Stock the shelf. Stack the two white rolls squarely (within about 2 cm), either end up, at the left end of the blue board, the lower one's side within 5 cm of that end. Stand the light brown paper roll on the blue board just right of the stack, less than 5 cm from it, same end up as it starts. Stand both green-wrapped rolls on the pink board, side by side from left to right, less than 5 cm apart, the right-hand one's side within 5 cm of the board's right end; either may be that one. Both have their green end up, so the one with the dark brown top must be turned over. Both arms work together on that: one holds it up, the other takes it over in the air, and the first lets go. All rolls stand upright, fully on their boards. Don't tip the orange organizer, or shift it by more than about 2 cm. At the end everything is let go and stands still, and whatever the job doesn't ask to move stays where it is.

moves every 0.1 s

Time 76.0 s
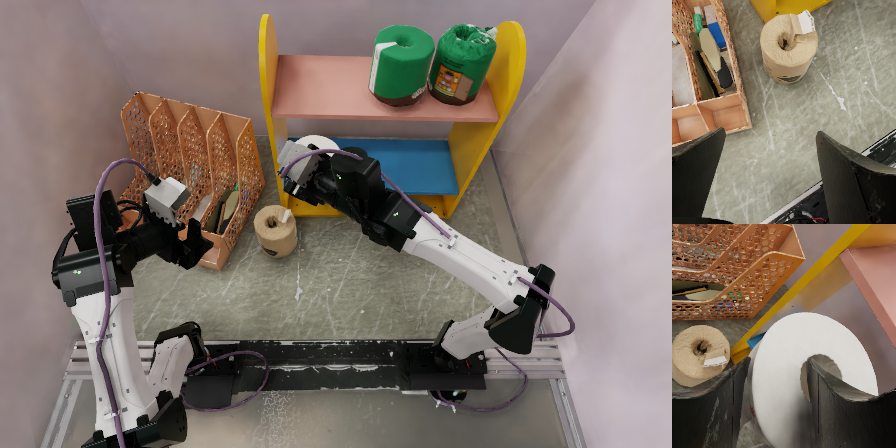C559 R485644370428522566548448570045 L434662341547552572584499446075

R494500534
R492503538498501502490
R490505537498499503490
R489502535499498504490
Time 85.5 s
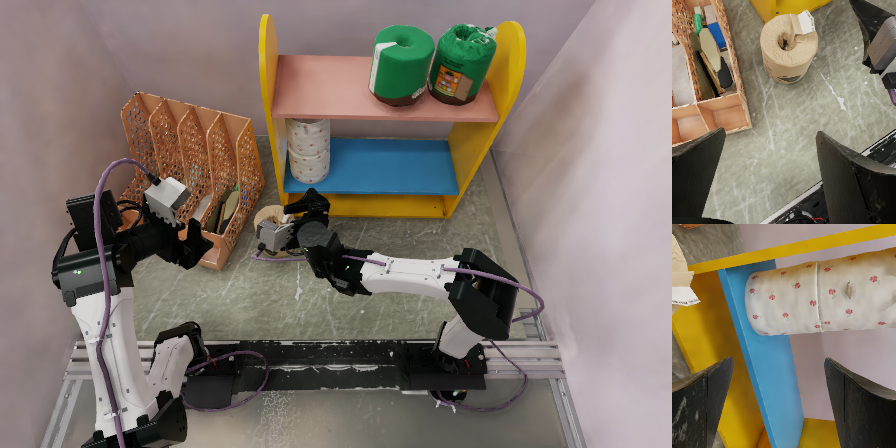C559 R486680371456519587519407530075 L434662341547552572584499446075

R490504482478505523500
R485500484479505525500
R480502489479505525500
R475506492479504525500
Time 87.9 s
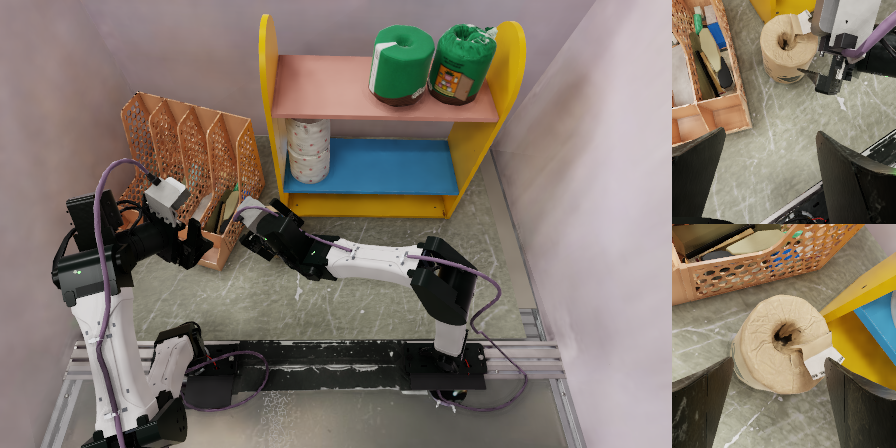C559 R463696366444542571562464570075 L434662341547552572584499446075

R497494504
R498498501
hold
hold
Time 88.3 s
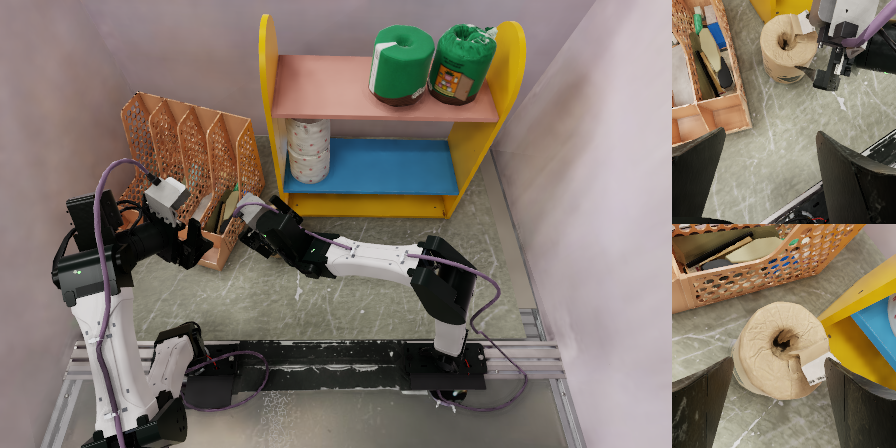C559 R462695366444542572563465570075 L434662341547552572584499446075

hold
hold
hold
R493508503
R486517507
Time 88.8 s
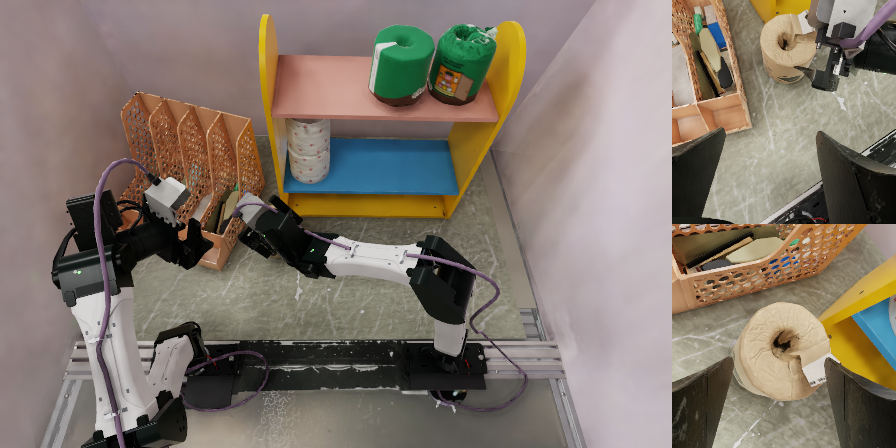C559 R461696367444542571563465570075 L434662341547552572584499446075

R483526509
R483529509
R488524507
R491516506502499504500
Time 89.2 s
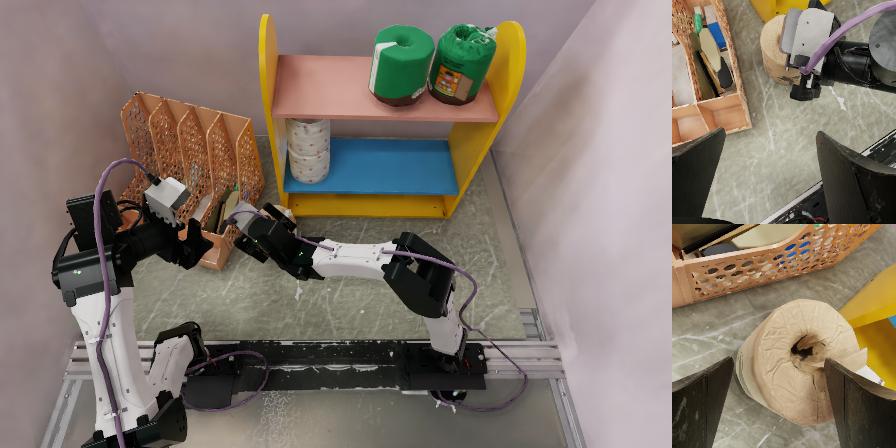C559 R457707369445545571561464570075 L434662341547552572584499446075

R492513506502499505500
R495515505502500504500
R500515505
R504514504
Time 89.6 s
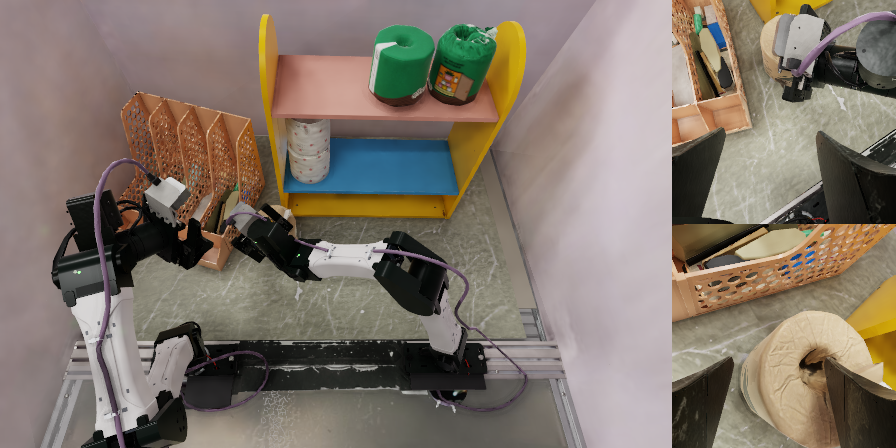C559 R455710370443542571562466570075 L434662341547552572584499446075

R508508505501500500485
R511503507501500500485
R510504505501500500460
R509503503501499499460
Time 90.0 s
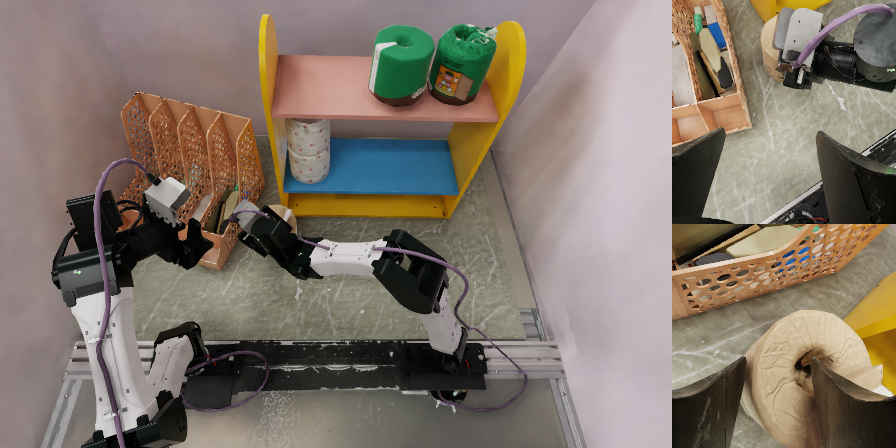C559 R456710372443541572563466570045 L434662341547552572584499446075

R507502500501499499460
R508504498500499498464
R509489497500499498466
R510473497501499498467
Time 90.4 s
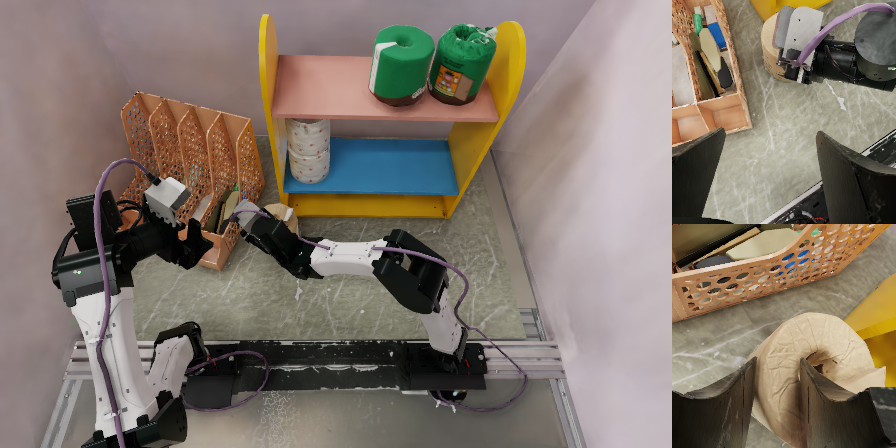C559 R456710372443541571563466570033 L434662341547552572584499446075

R523459487503500500468
R534445478506500502468
R547434473510500506490
R553429473513501508490
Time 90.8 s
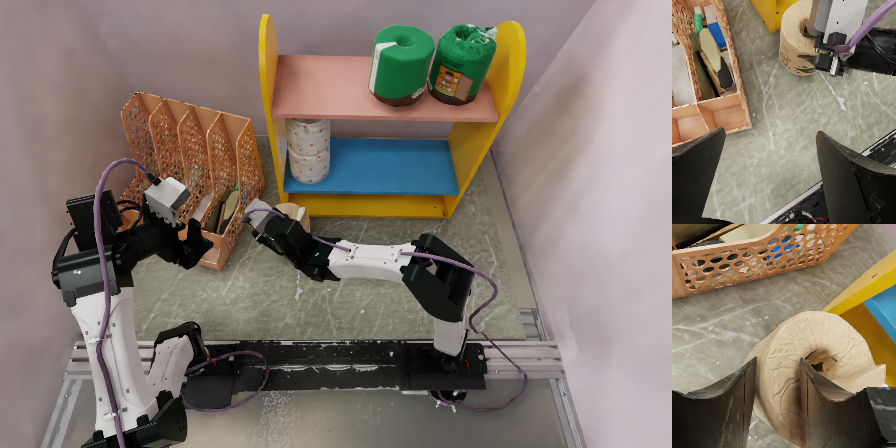C559 R467701367443541571562466570032 L434662341547552572584499446075

R551437482513501508490
R546448491513502507490
R541457497512502506490
R529469500510502505490
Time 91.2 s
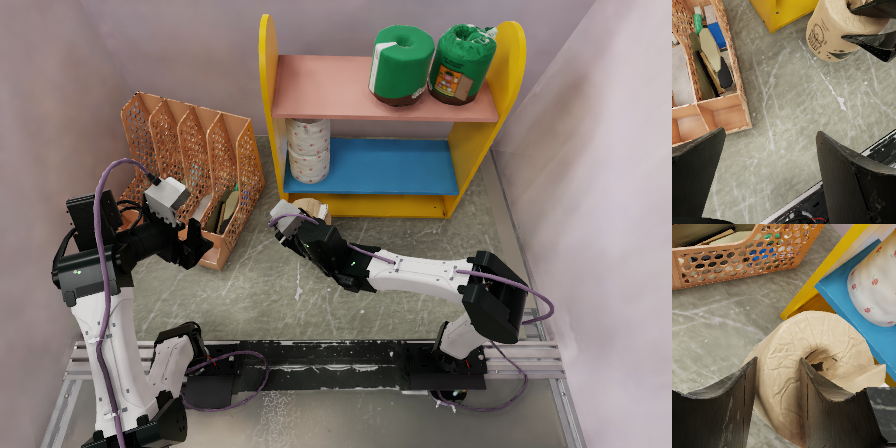C559 R480689362440532573564464568032 L434662341547552572584499446075

R532470504510502505490
R535467507510502506490
R542465507510501506490
R532466505510500507490
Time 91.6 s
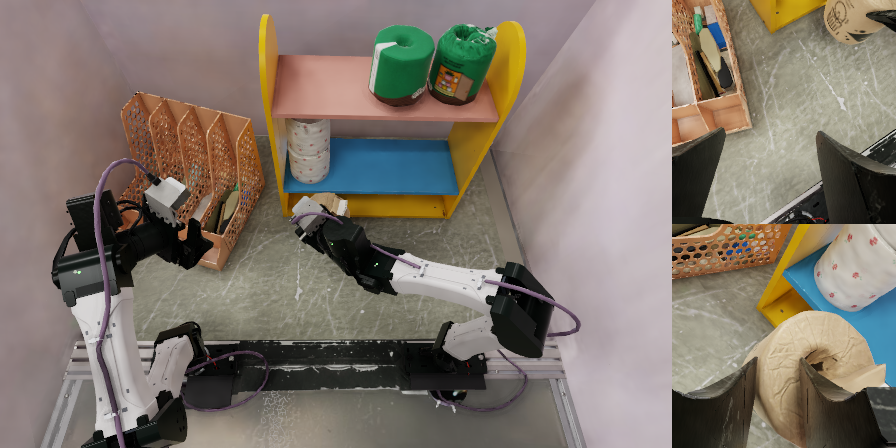C559 R491683364442527577567462564032 L434662341547552572584499446075

R530466503510499507490
R530470502509498505490
R536472503509498505490
R529473502509499504490
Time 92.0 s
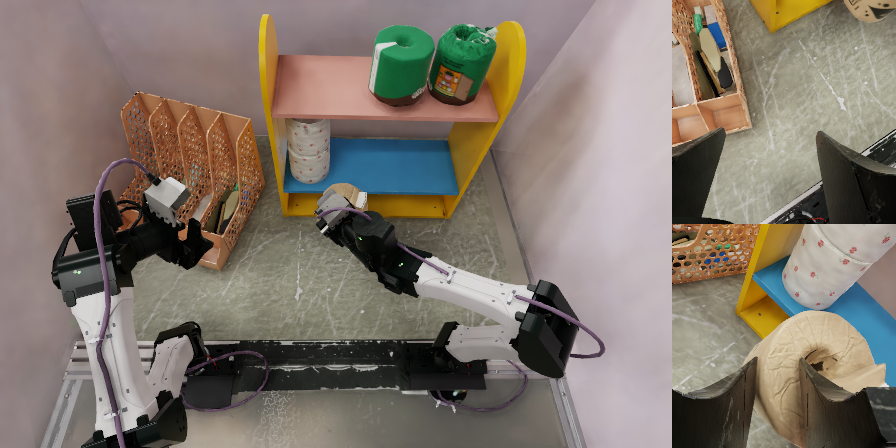C559 R502676366442520579570462561032 L434662341547552572584499446075

R530474500509498504490
R528478499508497502490
R532482501507497502490
R530481501507498502490
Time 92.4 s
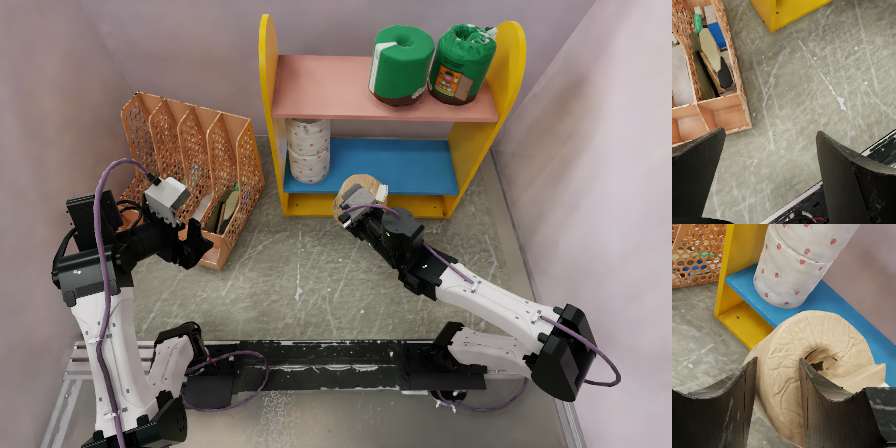C559 R512670368442513581572462558032 L434662341547552572584499446075

R522482498507497502490
R516487497506496500490
R513491497505496500490
R511493498504497500490
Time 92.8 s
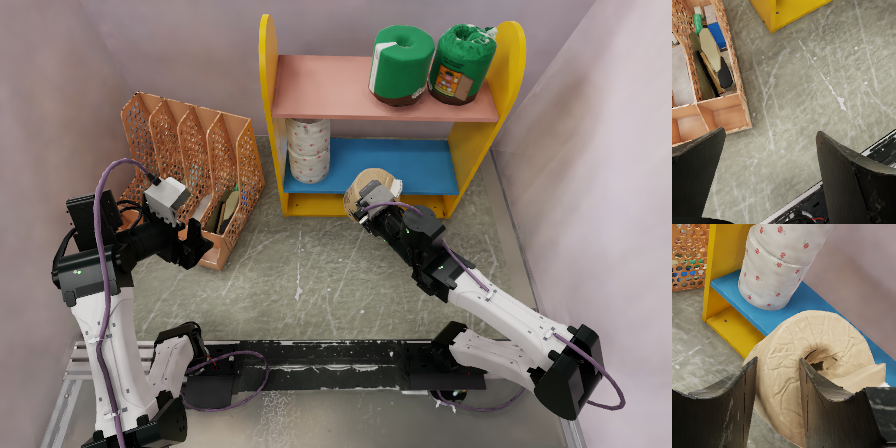C559 R519667368442509581573461557032 L434662341547552572584499446075

R509493497504497500490
R507492497504497500490
R507492497504497500490
R508492498504498500490
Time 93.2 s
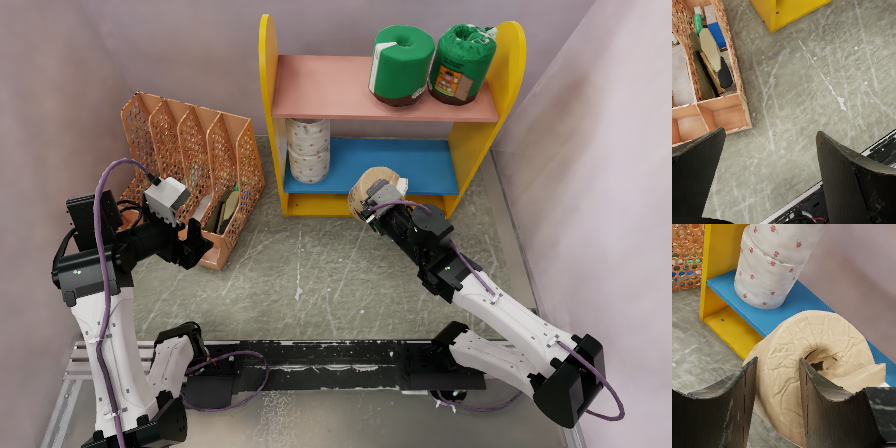C559 R521665369441508580572461557032 L434662341547552572584499446075

R508492498505498500490
R505493497504498500490
R503494497504498500490
R500495497504498500490
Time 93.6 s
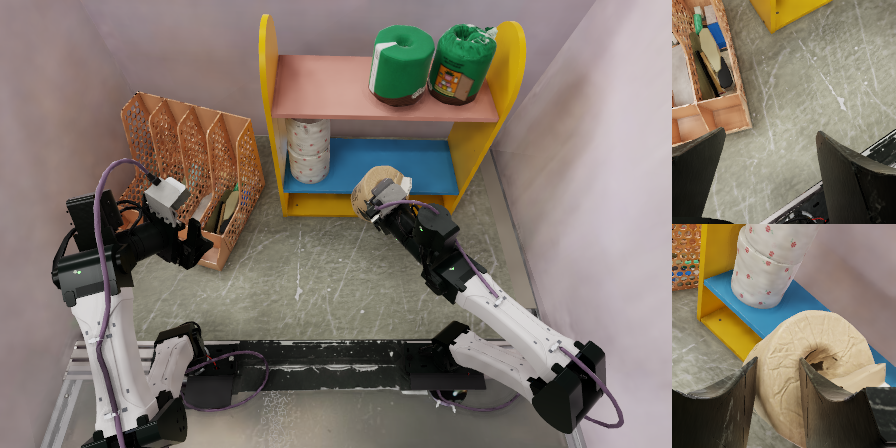C559 R523665369441507580572461557032 L434662341547552572584499446075

R500495498504498500490
R500495498504499500490
R501494498504499500490
R501494498504499500490
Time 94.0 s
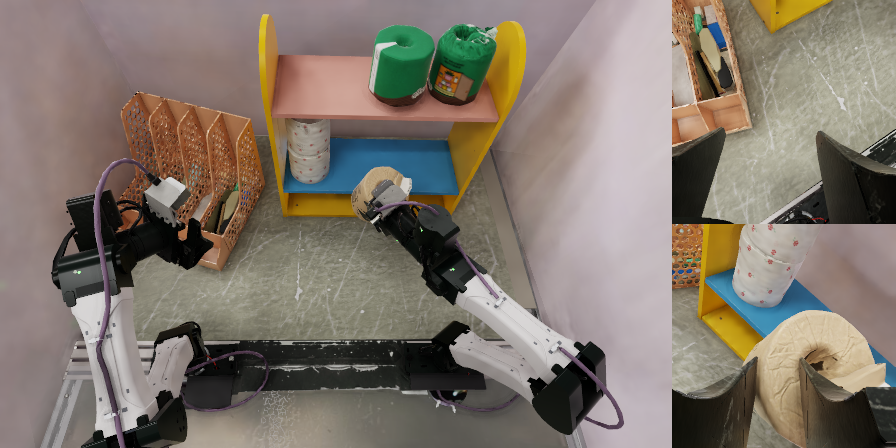C559 R523665368440507580572460558032 L434662341547552572584499446075

R500493499504499500490
R499494500
R499495501
R499496501
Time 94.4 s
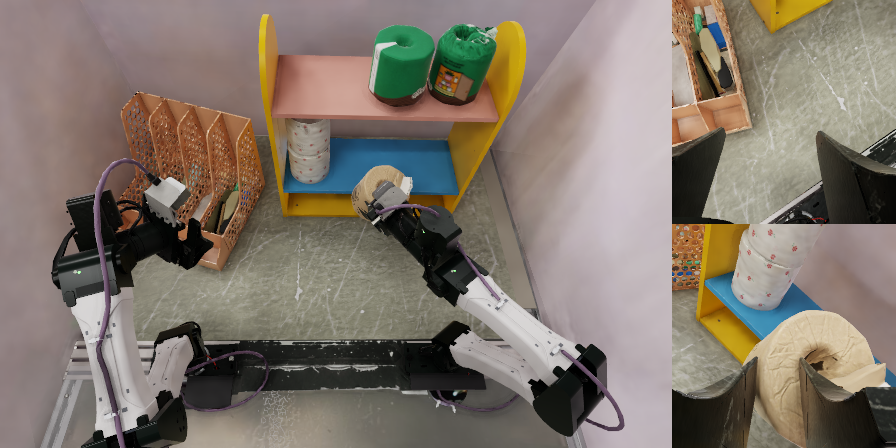C559 R523664368439506579571459557031 L434662341547552572584499446075

R499498501
hold
hold
hold
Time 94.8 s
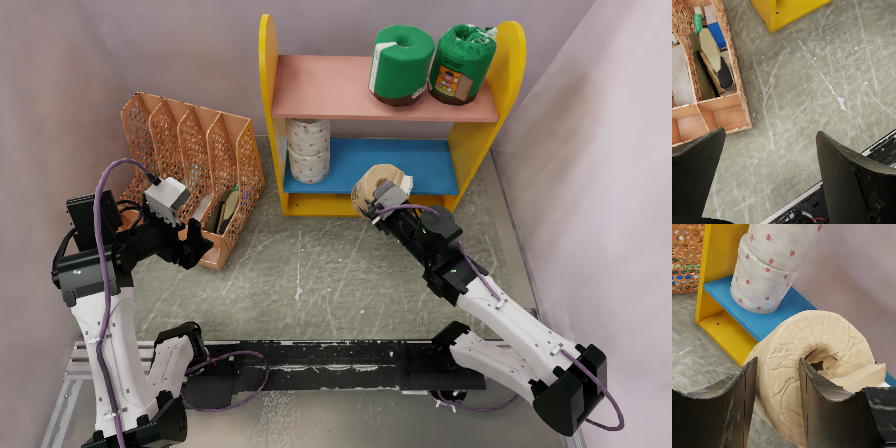C559 R523663368439505579571459557031 L434662341547552572584499446075

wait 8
R498499514
R496497527498500500490
R495496540
R493489544500500501490
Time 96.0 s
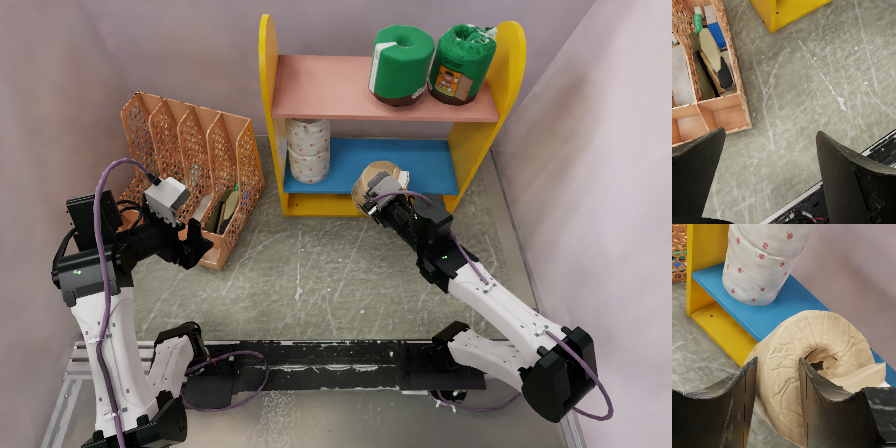C559 R523669377441512580571459558031 L434662341547552572584499446075

R490483543502498502490
R490474540505497503490
R489472542506497504490
R490476543505498503490
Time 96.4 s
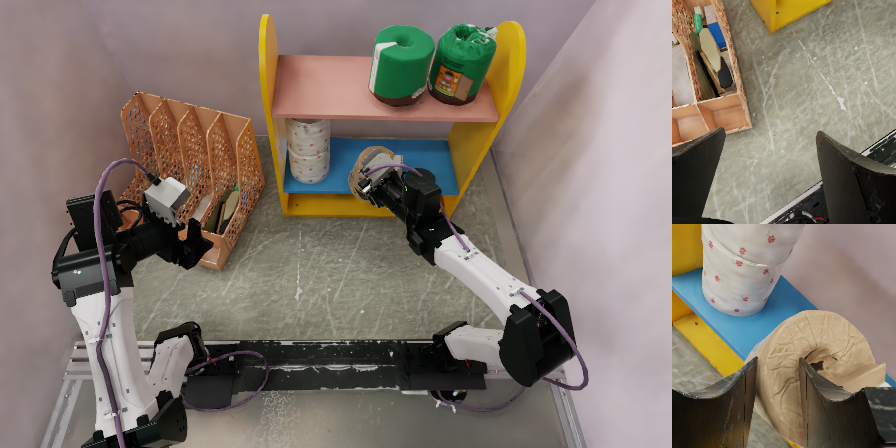C559 R520670390441514580571461559031 L434662341547552572584499446075

R490481543505498502490
R491484543504498501490
R493489535505498501490
R495494527505498502490
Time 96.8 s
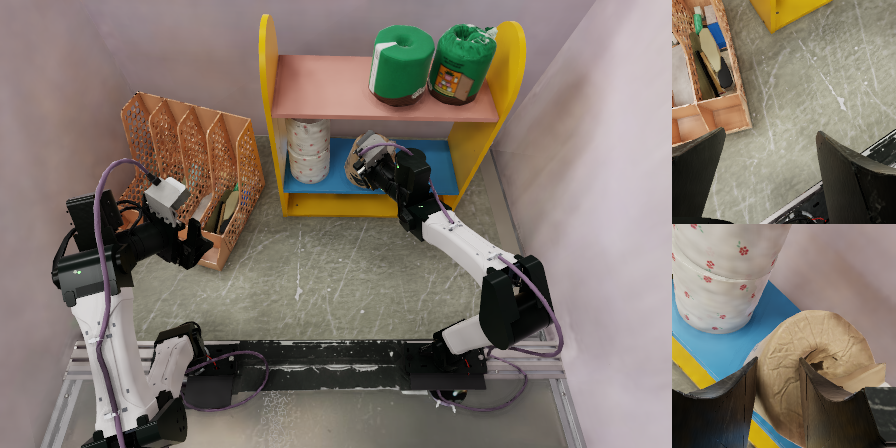C559 R518672402441516579570461560031 L434662341547552572584499446075

R497496517506498502490
R497496513506499502490
R499494508505499501490
R499495505503499501490
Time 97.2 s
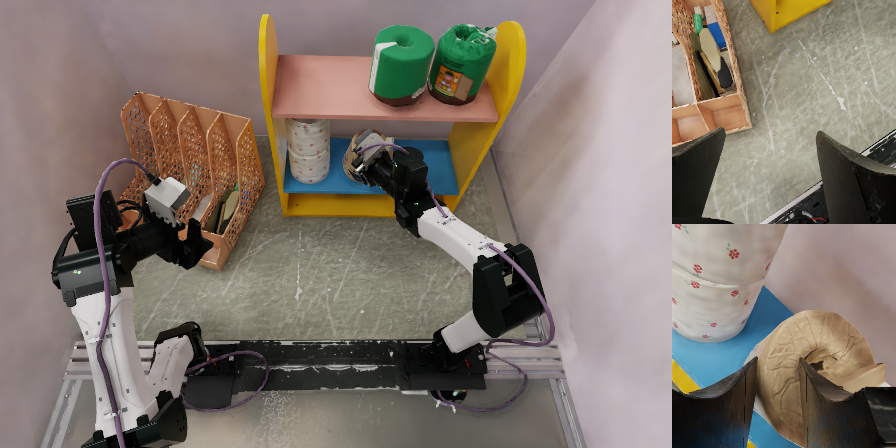C559 R517673406440512579570460559031 L434662341547552572584499446075

R500495503
R500495502
R498495506
R496496509
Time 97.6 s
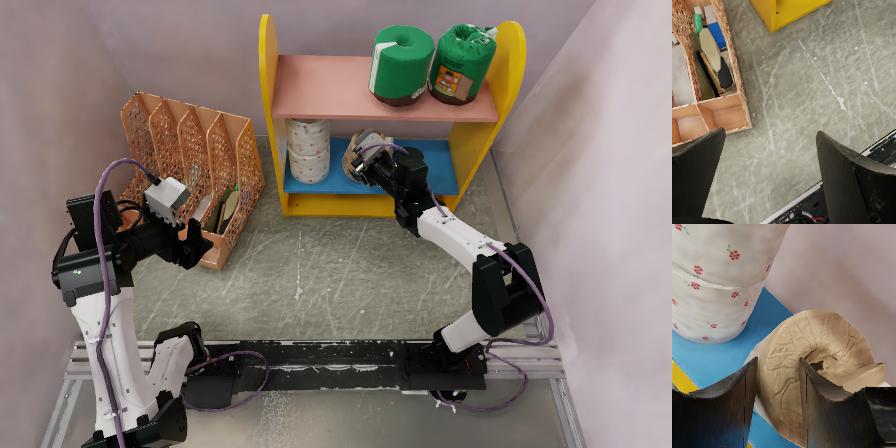C559 R517673406440511579570460559031 L434662341547552572584499446075

R493496512501500500514
R492496514
R491498513
R490500512500500500488
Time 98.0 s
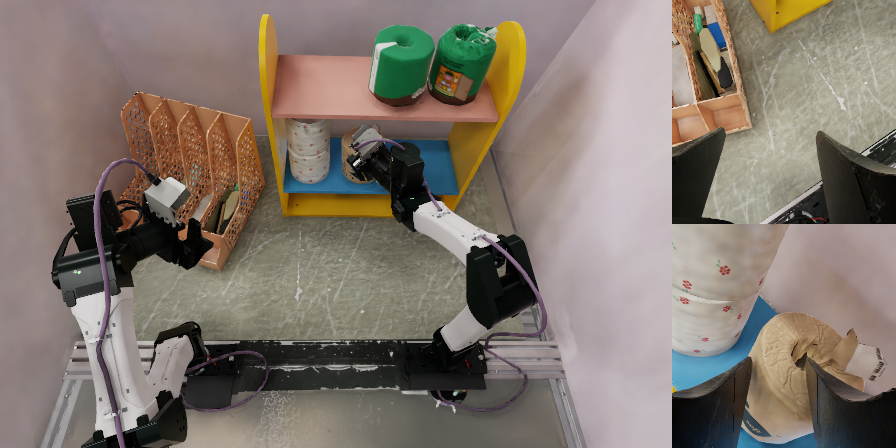C559 R515672410439509579570459558042 L434662341547552572584499446075

R493503508499500500487
R495502505499500499490
R497500502
R497500501
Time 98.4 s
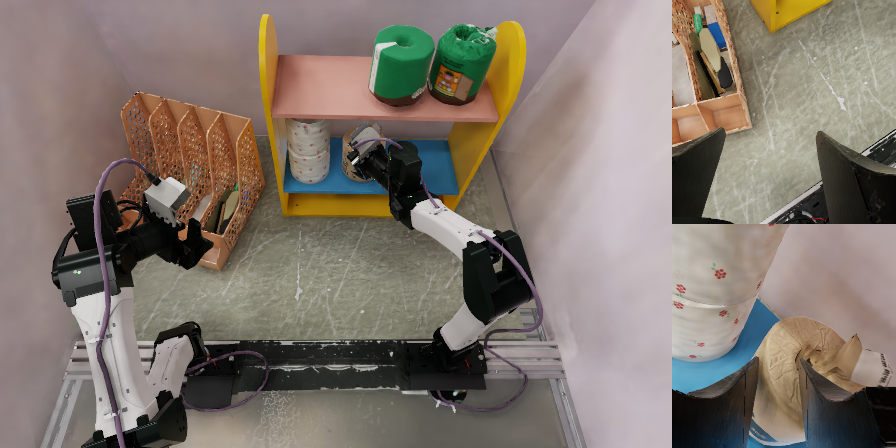C559 R514673412439508579570459558032 L434662341547552572584499446075

R497500501
R497500501
R498496499497501499511
R501493496497501499511
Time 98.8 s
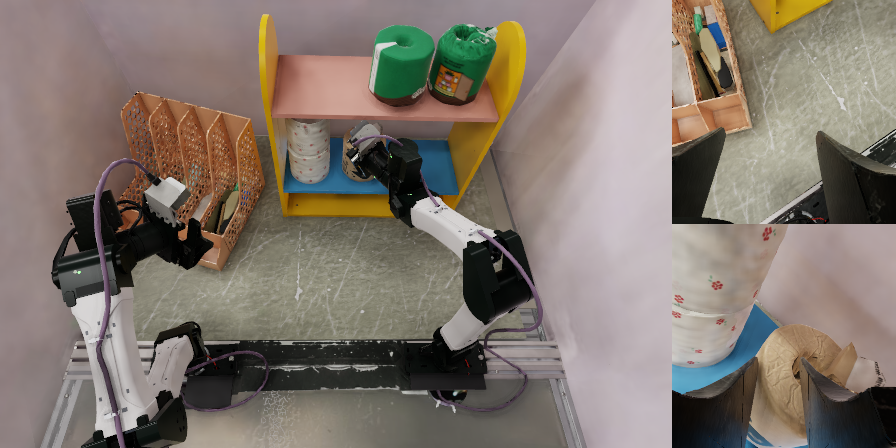C559 R514670412439507579570459558037 L434662341547552572584499446075

R502490493496501499517
R504486490497501499509
R509479481498501499507
R514473473
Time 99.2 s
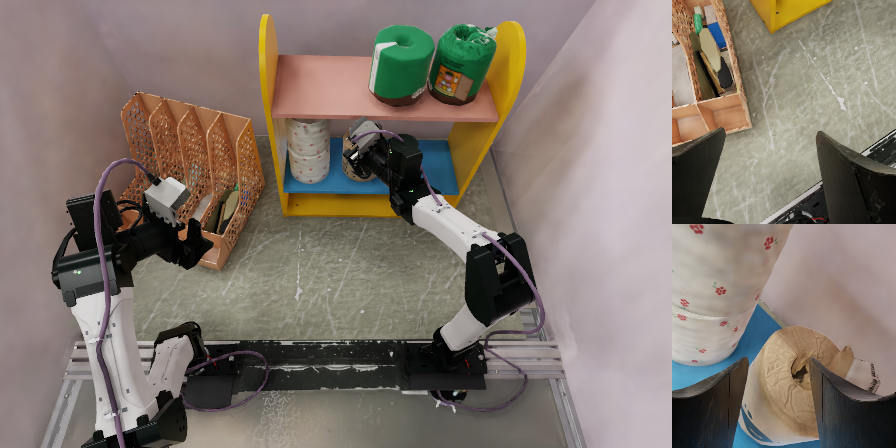C559 R514668411439510579569459559050 L434662341547552572584499446075

R519471464
R523473458500501501500
R521488462
R521502462496501500500
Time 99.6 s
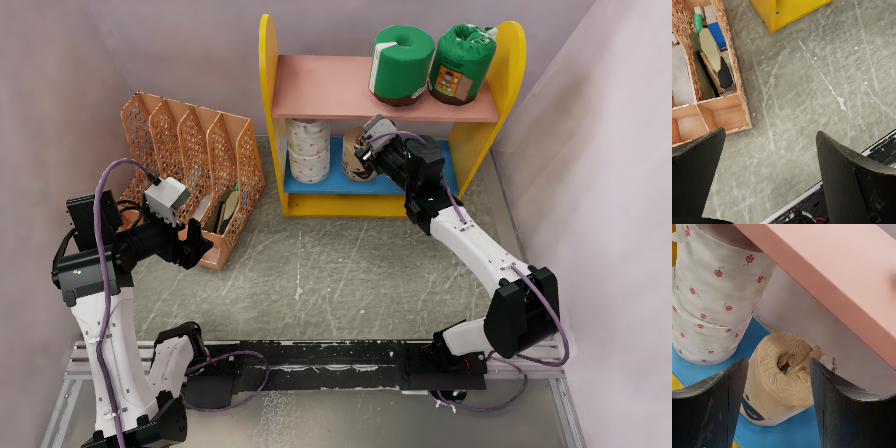C559 R519653400439502579571457556050 L434662341547552572584499446075

R519511464494500499500
R520514465494500499500
R519511470495500499500
R517509475495501500500
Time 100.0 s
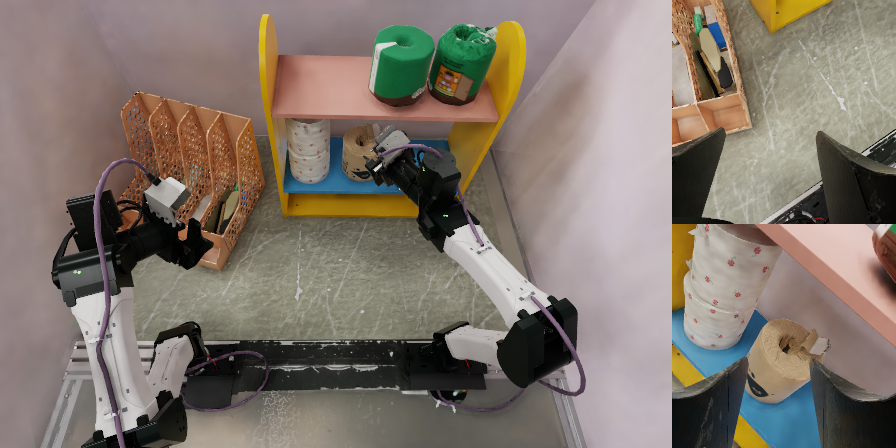C559 R524651391439501580571457555050 L434662341547552572584499446075

R514512479495500500500
R511517482494500499500
R510518484493500499500
R509517486494500499500
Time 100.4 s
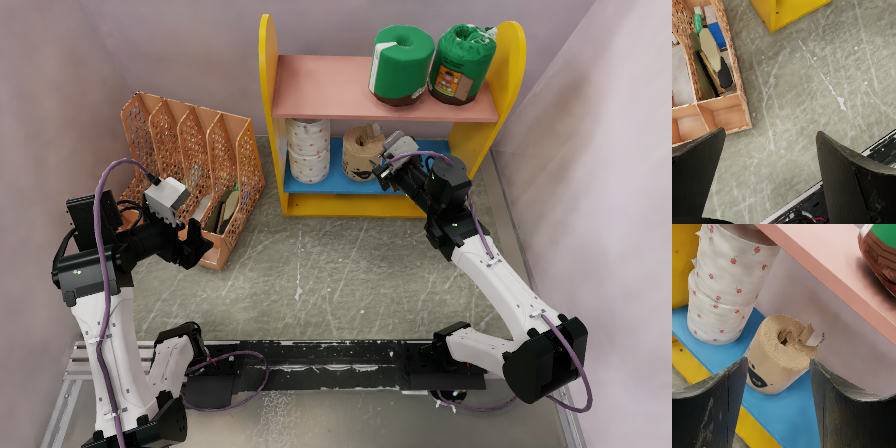C559 R527649387440501580572457555050 L434662341547552572584499446075

R508516487494500499500
R508517488494500500500
R508517488494500500500
R507518489494500500500
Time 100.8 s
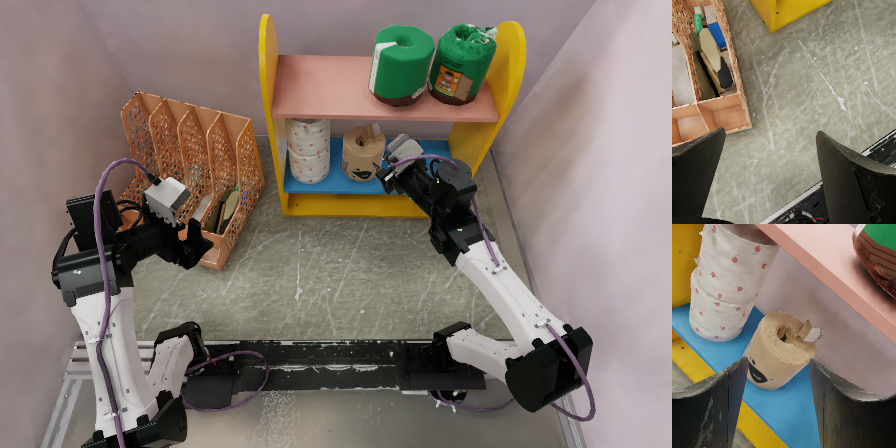C559 R528648384440500580572457554050 L434662341547552572584499446075

R506518492494499499500
R504518494494499499500
R503519496494499499500
R502518496494499500500
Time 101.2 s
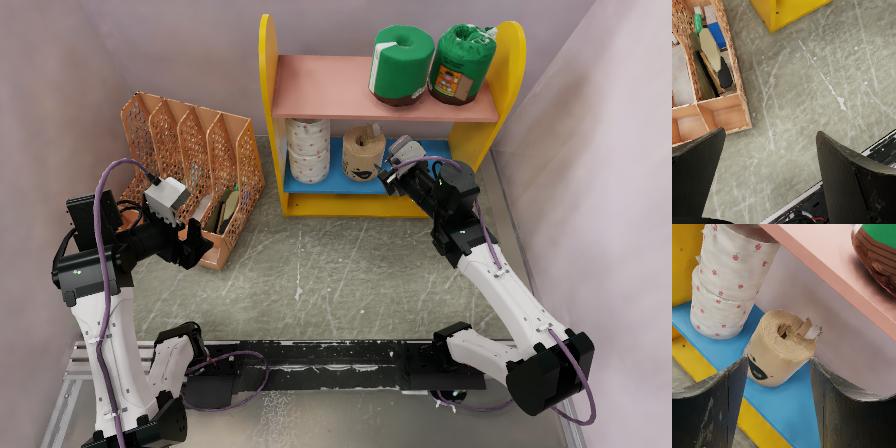C559 R529648383440501580572457555050 L434662341547552572584499446075

R502518496494500500500
R502516496495500500500
R501510497496500500500
R501503498
